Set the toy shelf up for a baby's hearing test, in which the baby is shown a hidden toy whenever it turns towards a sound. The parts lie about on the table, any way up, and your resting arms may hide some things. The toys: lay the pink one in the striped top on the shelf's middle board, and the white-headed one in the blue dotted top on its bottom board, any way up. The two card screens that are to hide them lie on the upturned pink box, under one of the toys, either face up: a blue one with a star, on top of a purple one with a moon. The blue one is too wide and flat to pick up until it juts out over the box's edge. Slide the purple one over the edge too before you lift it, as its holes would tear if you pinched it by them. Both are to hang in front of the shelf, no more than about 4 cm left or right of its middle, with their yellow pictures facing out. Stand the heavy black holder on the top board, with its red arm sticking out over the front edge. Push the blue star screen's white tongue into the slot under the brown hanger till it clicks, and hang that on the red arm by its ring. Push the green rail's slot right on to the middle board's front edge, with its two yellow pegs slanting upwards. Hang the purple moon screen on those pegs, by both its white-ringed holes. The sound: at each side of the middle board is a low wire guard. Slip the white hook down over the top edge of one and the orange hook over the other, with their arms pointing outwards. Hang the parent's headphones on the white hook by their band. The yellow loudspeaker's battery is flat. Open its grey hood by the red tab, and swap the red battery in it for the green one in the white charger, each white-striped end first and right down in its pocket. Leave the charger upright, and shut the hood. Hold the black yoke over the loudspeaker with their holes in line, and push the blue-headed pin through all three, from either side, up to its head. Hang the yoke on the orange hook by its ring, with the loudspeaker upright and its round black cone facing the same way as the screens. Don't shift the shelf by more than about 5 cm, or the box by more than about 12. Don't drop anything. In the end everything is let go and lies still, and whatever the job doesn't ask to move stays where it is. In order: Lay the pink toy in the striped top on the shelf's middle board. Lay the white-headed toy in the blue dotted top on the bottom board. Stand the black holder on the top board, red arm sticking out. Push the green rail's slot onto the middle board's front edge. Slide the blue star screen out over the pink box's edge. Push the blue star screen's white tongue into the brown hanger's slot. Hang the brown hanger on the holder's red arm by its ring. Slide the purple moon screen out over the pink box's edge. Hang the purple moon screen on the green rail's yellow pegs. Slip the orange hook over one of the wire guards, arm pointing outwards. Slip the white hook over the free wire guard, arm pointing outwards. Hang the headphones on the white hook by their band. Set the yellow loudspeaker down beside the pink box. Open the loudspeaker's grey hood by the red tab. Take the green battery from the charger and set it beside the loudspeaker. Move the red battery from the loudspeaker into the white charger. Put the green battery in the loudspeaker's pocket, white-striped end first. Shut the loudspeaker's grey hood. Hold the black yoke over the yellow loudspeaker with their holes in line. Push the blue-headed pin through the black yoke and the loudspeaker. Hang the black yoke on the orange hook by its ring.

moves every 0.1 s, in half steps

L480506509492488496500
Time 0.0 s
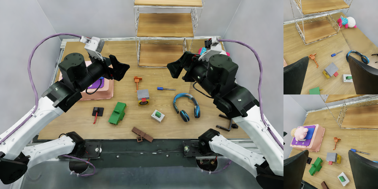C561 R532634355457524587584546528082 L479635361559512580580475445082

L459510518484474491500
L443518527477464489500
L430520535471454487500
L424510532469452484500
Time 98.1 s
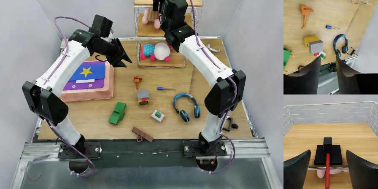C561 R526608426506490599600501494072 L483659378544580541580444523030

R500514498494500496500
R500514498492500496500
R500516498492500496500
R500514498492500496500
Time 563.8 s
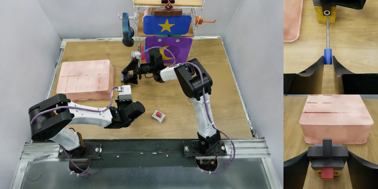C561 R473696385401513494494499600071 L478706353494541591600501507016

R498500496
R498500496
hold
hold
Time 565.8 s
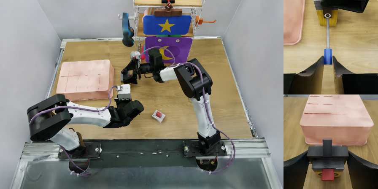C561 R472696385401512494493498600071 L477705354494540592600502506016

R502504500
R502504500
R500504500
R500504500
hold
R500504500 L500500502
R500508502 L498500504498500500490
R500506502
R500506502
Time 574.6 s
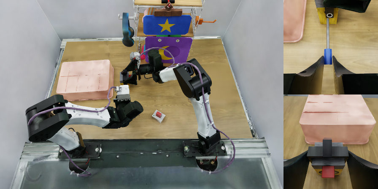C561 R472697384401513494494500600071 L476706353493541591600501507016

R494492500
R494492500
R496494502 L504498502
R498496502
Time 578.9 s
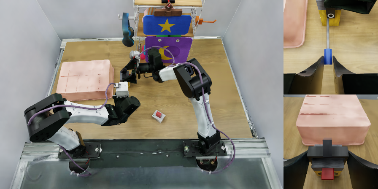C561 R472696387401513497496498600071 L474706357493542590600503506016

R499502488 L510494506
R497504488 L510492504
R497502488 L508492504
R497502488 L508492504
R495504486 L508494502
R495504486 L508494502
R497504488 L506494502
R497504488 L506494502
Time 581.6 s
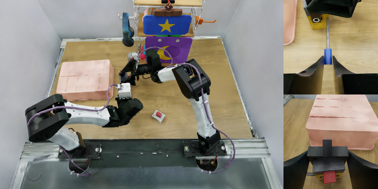C561 R470695381401511488488501599071 L480704355499542591600495503016

R515506531504514498490 L465506478501494514490
R515506531506514498490 L461508482501494516490
R513506531506514498490 L459510482499494518490
R513506531504514498490 L459512482499494520490
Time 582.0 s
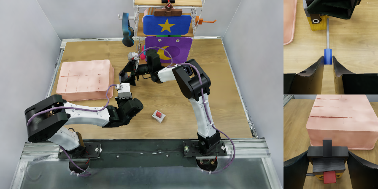C561 R470695381401512488488501599071 L481703355499541591600493504016

R511506527504514498490 L459514482499494520490
R509504522504512500490 L459516484497496520490
R507502520506510500490 L465520484495498520490
R505496518506506502490 L469524486493500518490
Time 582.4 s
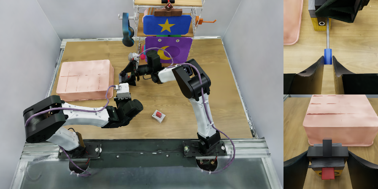C561 R470697382401513492492502600071 L478702354496539592600495507016

R503492514506504502490 L475526487493502516490
R502490510508502502490 L479524489493502514490
R500488508508500502490 L482520491493502512490
R498488506506500502490 L490512496496500506490
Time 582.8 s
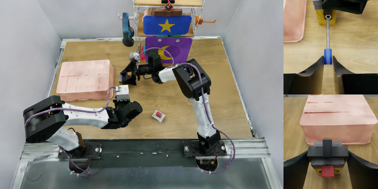C561 R471698384401513494494502600071 L475705352494541591600502506016

R496488502506498502490 L500504498
R494488500506498502490 L504502500
R496488500506498502490 L506500500
R496488500 L506500502
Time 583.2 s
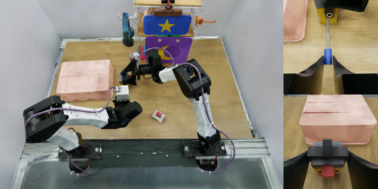C561 R471697384401513494494500600071 L475705352493541591600503506016

R496490500 L506500500
R496490500 L506500500
R496490500 L506500500
R496490500 L506500502
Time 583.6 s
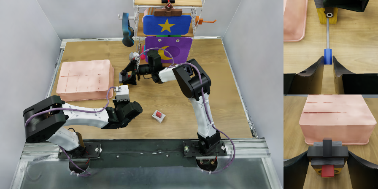C561 R471697384401513494494500600071 L475705352493541591600502507016

R496490500 L504500502
R496492500 L506500500
R496492498 L506500500
R498494498 L506500500
R500496498 L504500502
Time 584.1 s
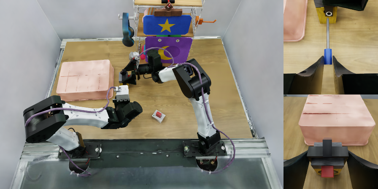C561 R471697385401513494494499600071 L475705352493541591600502507016

L504500500
hold
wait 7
R496496498 L498500506
R492496498498498502490 L495500512502498500490
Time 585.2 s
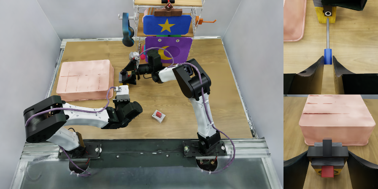C561 R471697385401513494494499600071 L476705352494542591600501506016

R494496500 L496500510
R496498502 L494502508
L492502506
R498506500 L490502506
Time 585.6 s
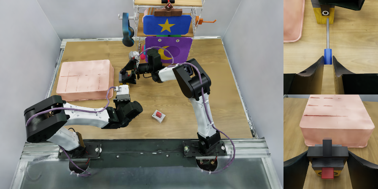C561 R470695385401512493493498600071 L476705353495541591600499506016

R498506500 L490504504500500506490
R498506500 L488504503500500506490
R498508502 L490504504
R500508502 L492504502
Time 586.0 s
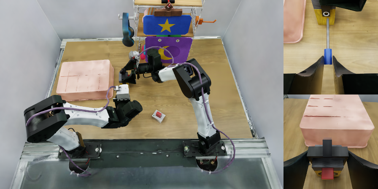C561 R470695385401511493493498600071 L476705354494541591600500507016

R500510500 L492504498
R500510500 L494506498
R500510500 L496504498
R500510500
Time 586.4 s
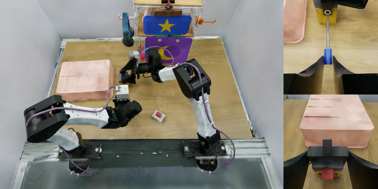C561 R470695385401511493493498600071 L475705353493541591600502506016

R500510500
R500510500
R500512500 L500496502
R498514500 L500492506
R498512500 L500492506
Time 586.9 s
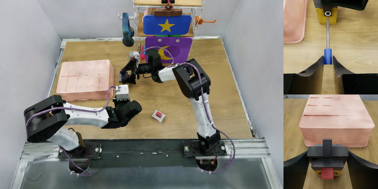C561 R470696385401512494493500600071 L475706354493541591600502507016

R496510500 L500492504
R496504500 L504492502
R496500500 L504492502
R496498500 L504492502
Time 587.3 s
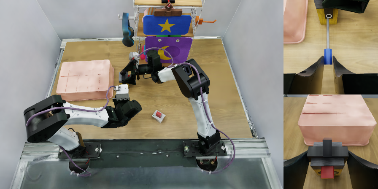C561 R470698385401512494494500600071 L474706354493541591600503507016

R496496500 L504492502
R496496500 L504492502
R498496500 L504492502
L504492502
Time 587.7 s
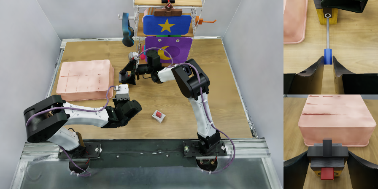C561 R470697385401512494494500600071 L474705354493541591600503506016

L504492502
L502494502
L502494502
L502496500
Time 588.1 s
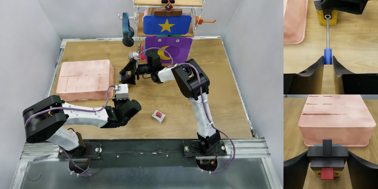C561 R470697385401512494494500600071 L475705354493541591600502506016

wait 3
R500496500500500498490 L502502502
R498494498 L500506506502498500490
R498494498 L500506506
R500496498 L500506504
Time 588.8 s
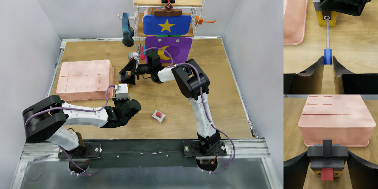C561 R470697385401512494494499600071 L475704355494540591600500507016

R500496500 L496508502
R500496498 L496510502
R500496500 L496510502
R500496498 L494510502
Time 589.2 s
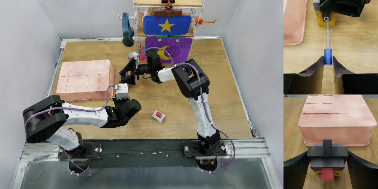C561 R470698385401513494494501600071 L475704355494540591600500507016

R500492500 L494510500
R500490500 L494506500
R500490500 L494504500
R500488500 L494502500
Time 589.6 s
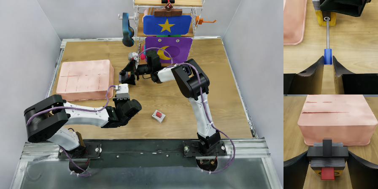C561 R470698385401513494494501600071 L475705355494541591600501507016

R500488500 L496502500
R500488500 L496502500
R500488500 L496502500
R500490500 L496500500
R500492500 L496500500
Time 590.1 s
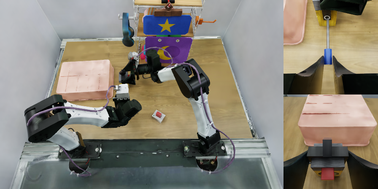C561 R470697385401513494494500600071 L475705355493540591600501507016

R500496500
hold
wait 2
L496500500
L496502500
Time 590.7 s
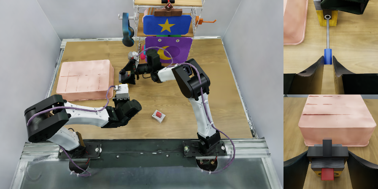C561 R470697385401513494494500600071 L474705355493540591600502507016

L496500500
hold
L502496504
L502496506
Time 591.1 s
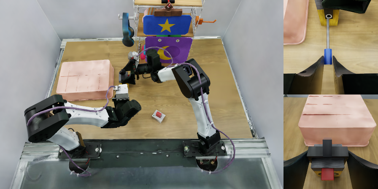C561 R470697385401513494494500600071 L474706355492540591600502508016

L502496510
L504498510
L505498512
L505498514
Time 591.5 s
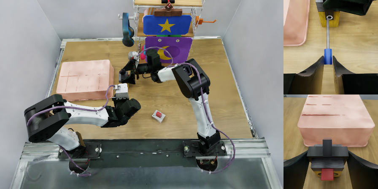C561 R470696385401513495494499600071 L473705356492540591600503508016

R500504496 L505500514
R500504494 L505500516
R500504492 L507500512
R500504492496496498490 L508500510
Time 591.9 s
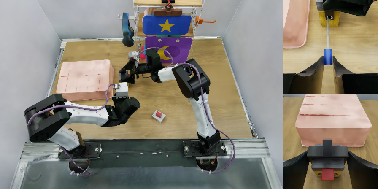C561 R470696386401513496496497600071 L473705357492540591600503508016

R501504488494494498490 L508498508
R501504488494494500490 L508498508
R501504488494494500490 L508498506
R501504488494496500490 L508498506
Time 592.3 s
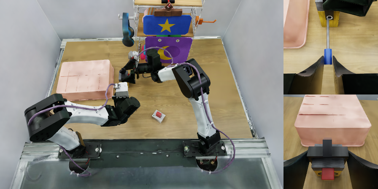C561 R470696387401513497496497600071 L473705357492540591600503507016

R499504488494494500490 L506498504
R499504486494494500490 L506498504
R497504486494494500490 L504500502
R497504486496494500490 L504498502
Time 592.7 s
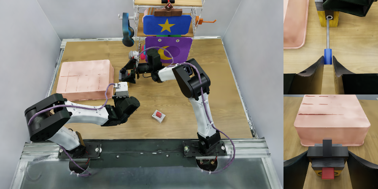C561 R470696387401513497497497600071 L474706358493540591600502507016

R497504486496494500490 L504498502
R497504486496494500490 L504498502
R497504486496494500490 L504498502
R497504486496494500490 L504498502
R497502488496494500490 L502496502
R497502488496496500490 L502496502
R497502488496496500490 L502496502
R497502488496496500490 L504494494
R497502488496496500490 L507492486502500498490
R497502488496496500490 L505492486
R497502488496496500490 L505492480
R496502490 L503492478
R496502492 L503492476
